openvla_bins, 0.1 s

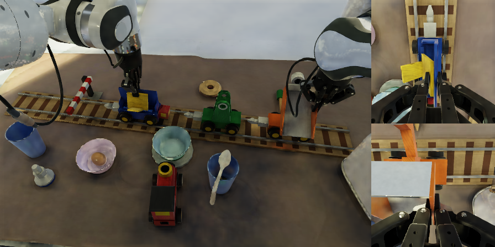R 351 -45 700, 3 60 80, 98 13 -13, 5. L -159 -103 840, 2 66 75, 18 -74 64, 16. Camera 705, -3 -63 -77

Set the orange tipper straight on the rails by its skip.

128 128 128 128 128 128 0 128 128 128 128 128 128 0
